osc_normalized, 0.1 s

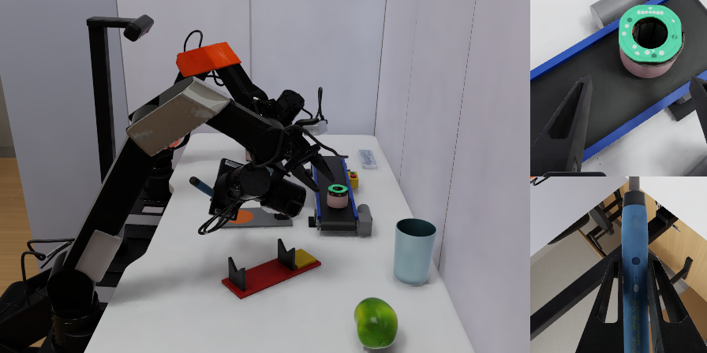R 222 -145 121, -43 75 -50, -17 -62 -77, 15. L 445 19 79, 66 -44 -61, -56 -83 0, 63. Camera 354 -1099 573, -3 92 -40, 100 4 0

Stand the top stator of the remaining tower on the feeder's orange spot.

[0.000, 0.000, 0.000, 0.000, 0.000, 0.000, 1.00, -0.025, 0.064, 0.029, 0.002, 0.002, 0.041, -0.35]
